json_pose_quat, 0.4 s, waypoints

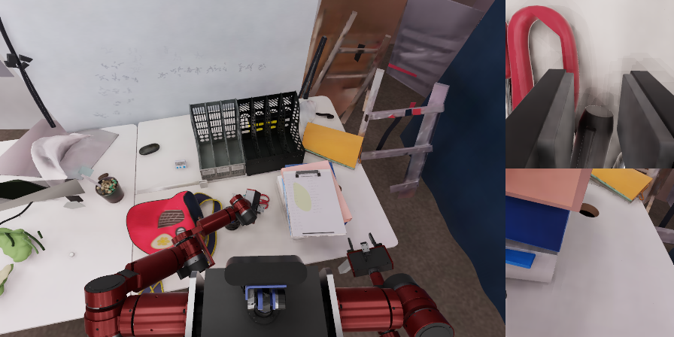R 291 -438 161, 94 0 -35, 11 -95 30, 78. L 501 -17 24, 25 -35 -90, -91 24 -35, 18. Camera -82 33 1311, 54 -2 -84, -3 -100 1
{"right": {"position": [0.291, -0.438, 0.161], "rotation": [0.091, 0.812, 0.134, 0.561], "gripper": 0.078}, "left": {"position": [0.501, -0.017, 0.024], "rotation": [0.001, 0.576, -0.787, 0.220], "gripper": 0.018}}

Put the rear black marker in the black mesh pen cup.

{"left": {"position": [0.512, -0.019, 0.098], "rotation": [0.044, 0.629, -0.723, 0.281], "gripper": 0.006}}
